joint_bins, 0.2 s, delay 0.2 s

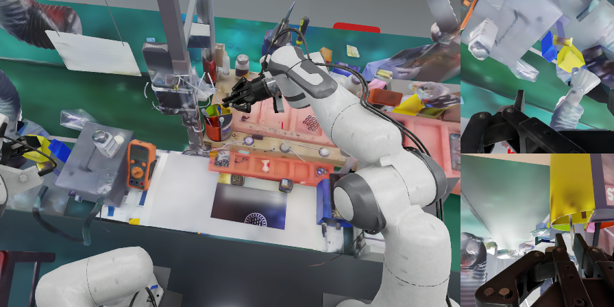R joints 23 40 4 -83 65 121 -114, 612 143 208, -15 82 -55, -98 -18 0, 16. L joints 25 -64 16 -154 15 118 -3, 244 600 424, 38 26 -89, -57 82 0, 87. Camera -12 38 1136, 42 6 -90, 15 -99 0

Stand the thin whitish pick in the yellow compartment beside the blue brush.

134 122 121 134 103 122 149 47 128 128 128 128 128 128 128 254
